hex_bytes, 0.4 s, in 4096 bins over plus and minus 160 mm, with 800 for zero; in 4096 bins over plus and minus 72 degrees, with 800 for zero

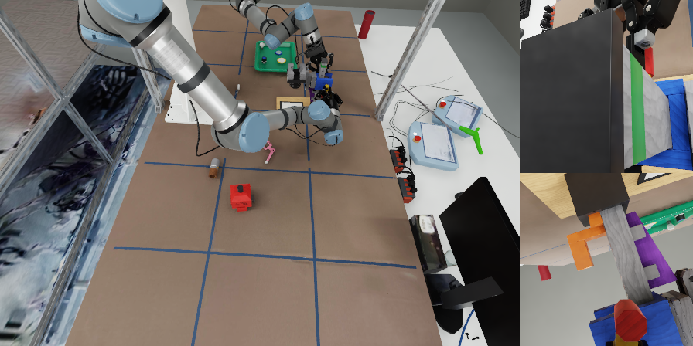R 329 814 1045, 5 0 100, -96 -28 5, 24. L 332 810 1151, 44 85 -28, -88 47 3, 27. Camera 1005, 1 82 57, 100 -1 0

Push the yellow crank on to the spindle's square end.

8067F885C800800800FFD800800800800800800FFF
